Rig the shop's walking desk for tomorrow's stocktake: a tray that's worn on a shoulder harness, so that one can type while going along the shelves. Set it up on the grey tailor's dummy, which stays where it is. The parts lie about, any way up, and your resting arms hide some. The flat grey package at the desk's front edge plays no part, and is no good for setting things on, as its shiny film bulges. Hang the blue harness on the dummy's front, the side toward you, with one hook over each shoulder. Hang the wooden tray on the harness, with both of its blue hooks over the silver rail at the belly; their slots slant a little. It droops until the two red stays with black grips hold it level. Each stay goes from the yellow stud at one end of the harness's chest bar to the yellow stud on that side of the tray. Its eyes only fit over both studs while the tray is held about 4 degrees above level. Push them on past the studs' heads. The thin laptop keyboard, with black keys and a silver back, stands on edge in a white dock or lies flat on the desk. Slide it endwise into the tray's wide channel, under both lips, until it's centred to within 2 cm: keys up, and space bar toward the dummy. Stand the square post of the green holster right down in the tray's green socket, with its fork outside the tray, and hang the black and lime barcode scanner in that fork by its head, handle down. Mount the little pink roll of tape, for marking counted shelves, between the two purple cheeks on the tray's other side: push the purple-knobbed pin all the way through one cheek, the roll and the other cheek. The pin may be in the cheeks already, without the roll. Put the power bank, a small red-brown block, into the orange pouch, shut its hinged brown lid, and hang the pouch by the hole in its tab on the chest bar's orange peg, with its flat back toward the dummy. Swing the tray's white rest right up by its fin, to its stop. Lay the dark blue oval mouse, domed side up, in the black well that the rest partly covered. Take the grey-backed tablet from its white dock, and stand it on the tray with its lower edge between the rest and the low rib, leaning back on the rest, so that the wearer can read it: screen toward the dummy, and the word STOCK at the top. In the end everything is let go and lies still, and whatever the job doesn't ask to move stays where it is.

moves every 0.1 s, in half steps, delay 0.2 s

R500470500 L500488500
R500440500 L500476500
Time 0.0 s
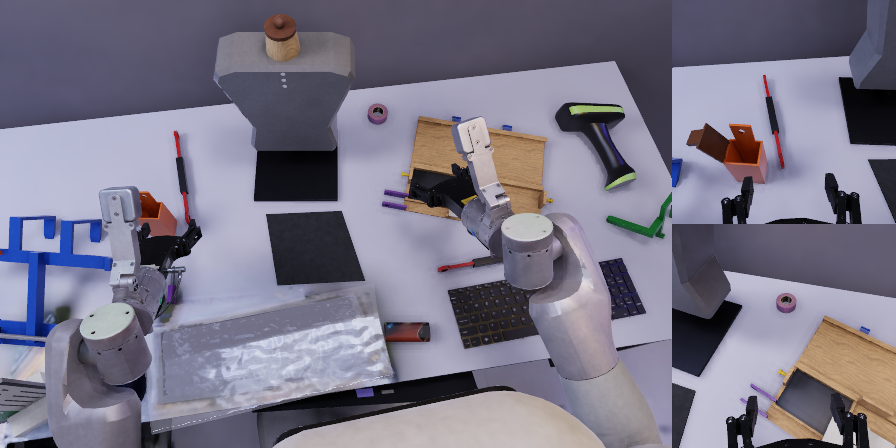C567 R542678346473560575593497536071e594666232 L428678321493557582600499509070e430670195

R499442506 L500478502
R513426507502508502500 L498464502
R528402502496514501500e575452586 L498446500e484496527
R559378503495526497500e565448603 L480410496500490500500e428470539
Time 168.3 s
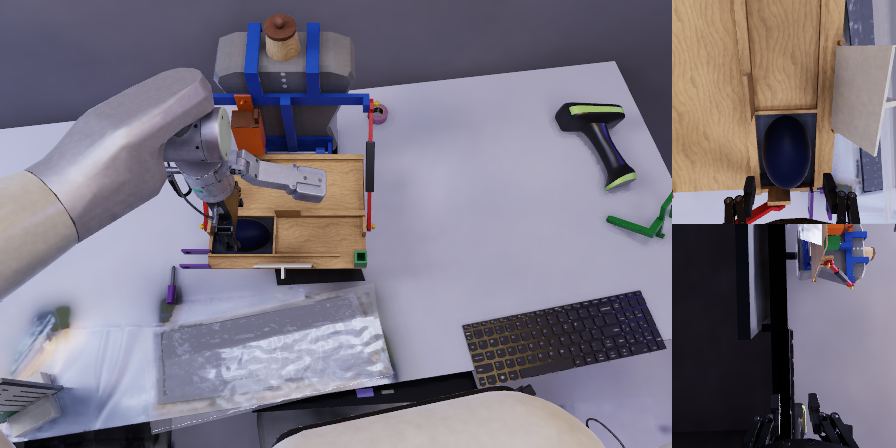C567 R579710259456499590500400499027e615632188 L457673320500600502501502400066e416577258

R495500513
R489500524
R484496533
R484496533
R485496531e489506494
R485496531e488506491
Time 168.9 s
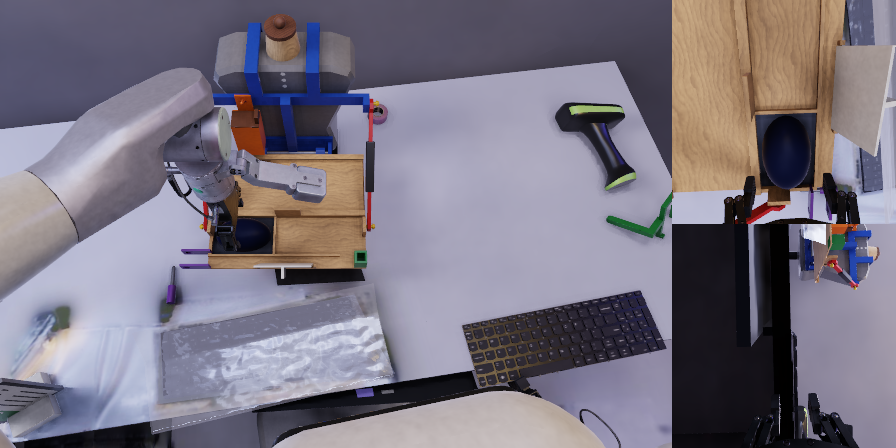C567 R576710264456500590500400500027e615633189 L457673320500600502501502400066e416577258

R492496519500500500472
R496496507500498500472
R498498500500498500484
hold
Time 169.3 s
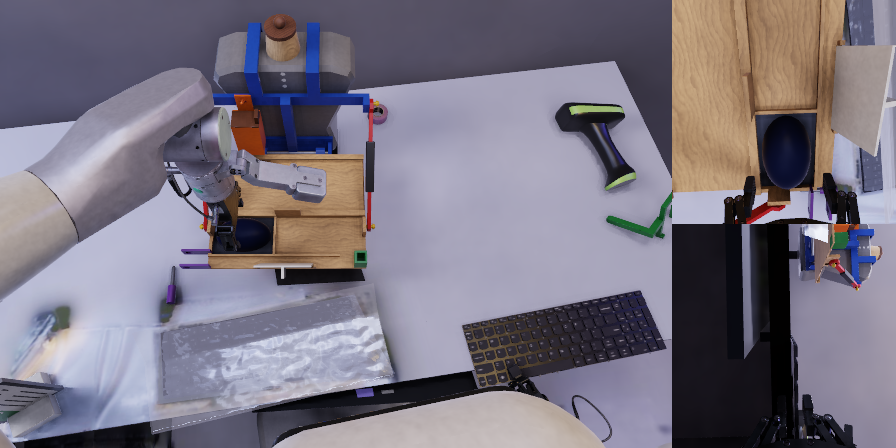C567 R574710268456500590500400500010e613634188 L457673320500600502501502400066e416577258

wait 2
R498482500
R500464500
R502454500
R500456498e505462479
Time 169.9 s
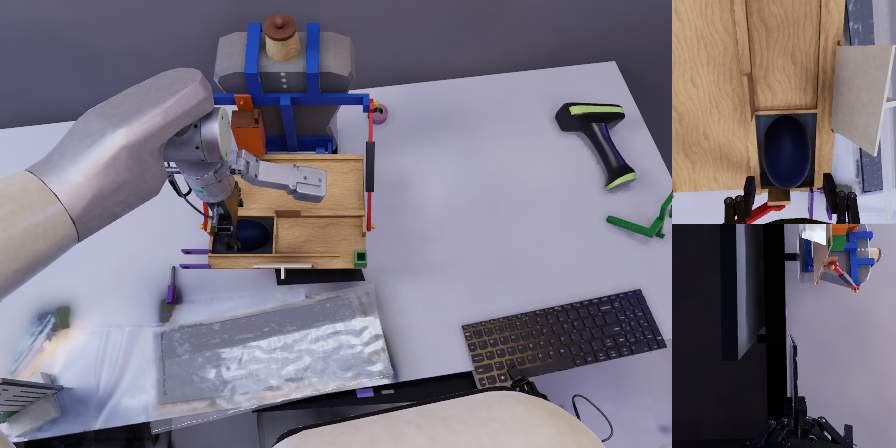C567 R574708268455500589500400500004e614632188 L457673320500600502501502400066e416577258

R500474498e498478483
R502490498
hold
hold
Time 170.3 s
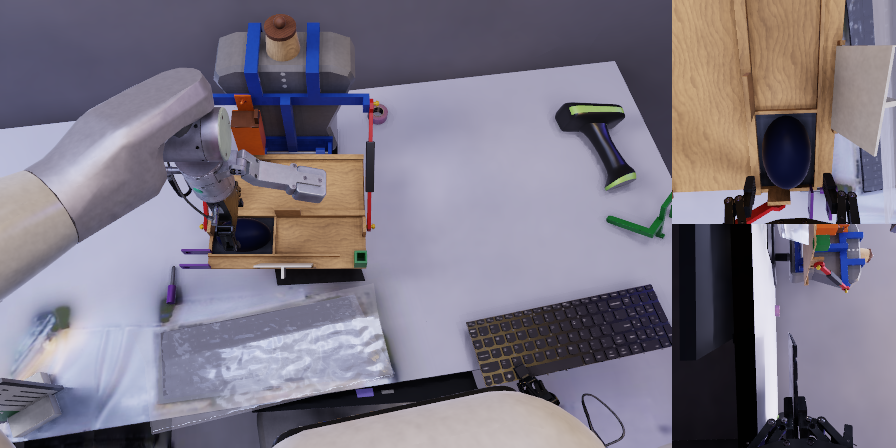C567 R574701268455500589500400500004e615627185 L457673320500600502501502400066e416577258

hold
R494492501502496500496 L507496497497496495461
R488488497502490498496 L515492497493494492461
R480480496505482497496 L523488497491488486473
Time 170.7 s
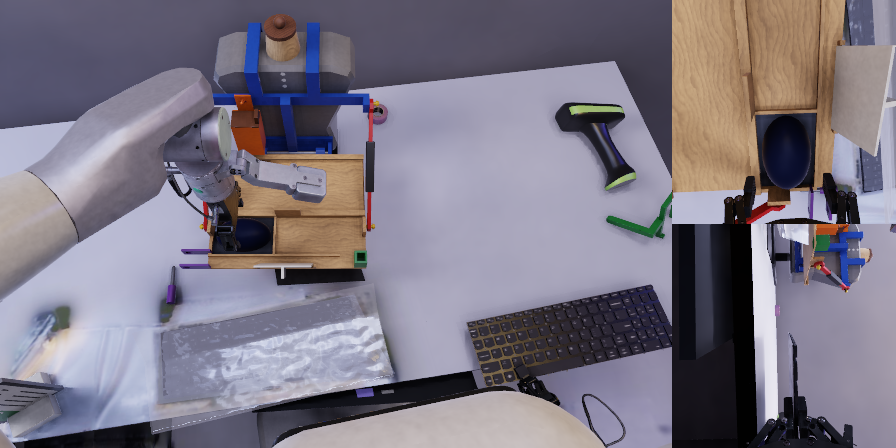C567 R574701268455500589500400500004e616626185 L457673319501600501502501400060e416577259

R475476494505476497496 L532484495488484481492
R462470498507468497496 L536480494485480476500
R451466499509462496496 L542478495481478473500
R448470505513460497496e525500534 L542478495482478471500e503506505
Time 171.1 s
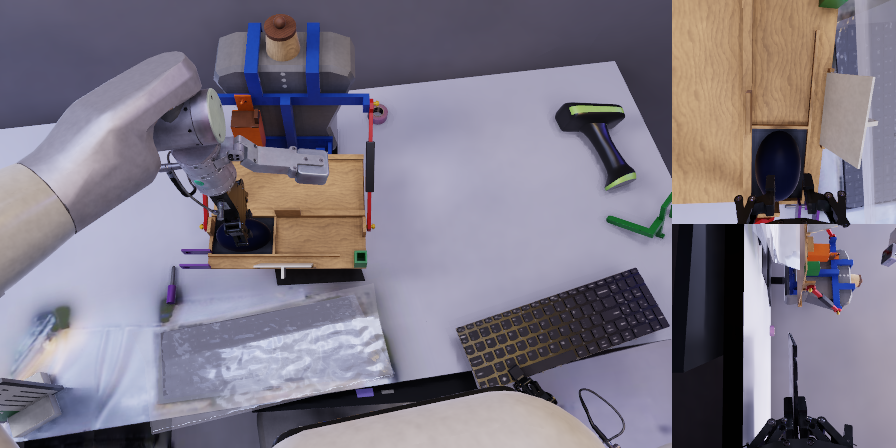C567 R569697267443498582498400497004e620624189 L463670318513599494511492401027e415578259

R447474509513460499496e520508537 L542478495482478471500e503504505
R449476517515464499496 L536478496483480476500
R449478519517462498496 L540480495481480475500
R450480522516462500496 L542478495479478473500
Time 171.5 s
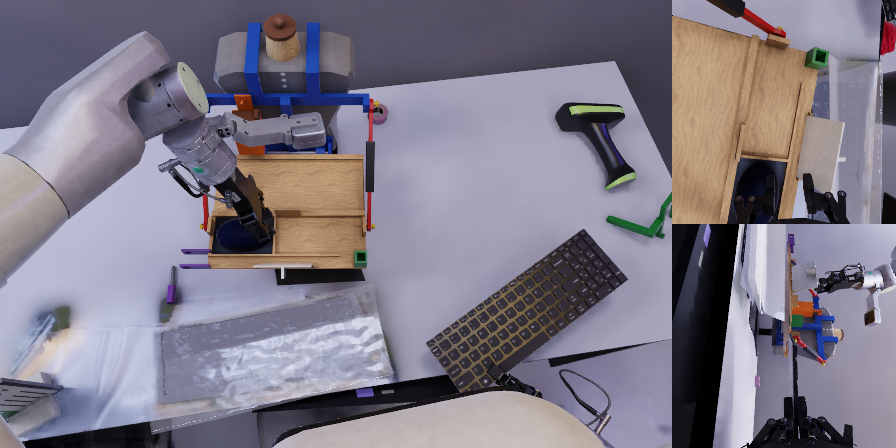C567 R558692267422494562498401489004e625624196 L472665316535592484523475406027e415580260

R452478524516462500496 L540478496479478473500
R453476527519462498496 L537476498479480473500
R453474528519464498496 L540476496480480471500
R452468532521464498496 L539476498479480473500
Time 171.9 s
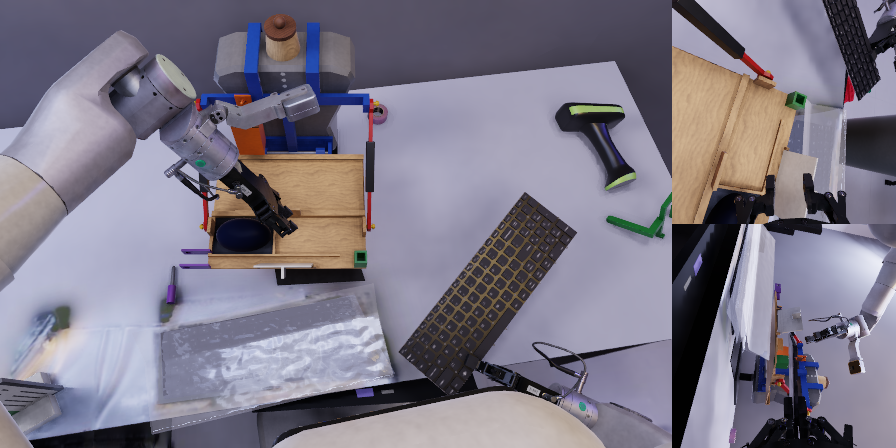C567 R548688270408490538502402478004e629628207 L481659315555581478530456415027e414585261

R452466532521464498496 L535478500479482473500e495522503
R451460534521464496496 L537476500477482472500
R451458534523464497496e503512579 L533480501477482474500
R454458531523468497496e502510576 L533480501479484475500
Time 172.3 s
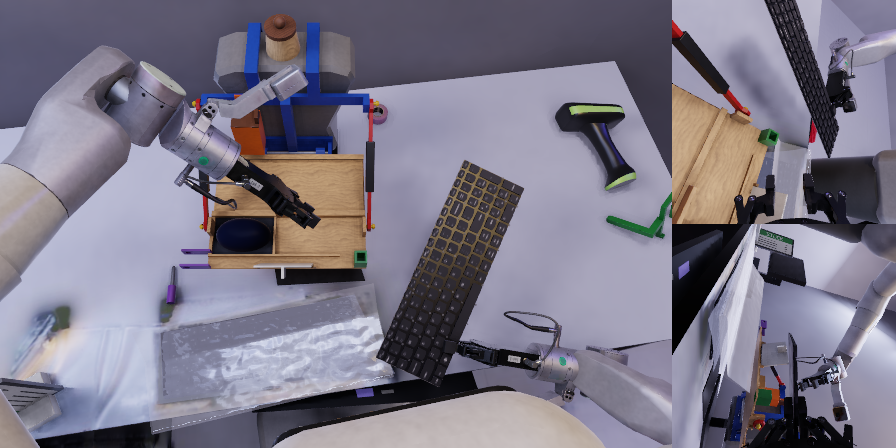C567 R539683275401489511507406468004e630633220 L490653315574563476530438428027e413590261

R461462526519474496496 L526484502482488478500
R469468522515480497496 L522488501485490482500
R483480513509488498496 L512494501492494492500
R486482509508490500496 L508496500493496494500
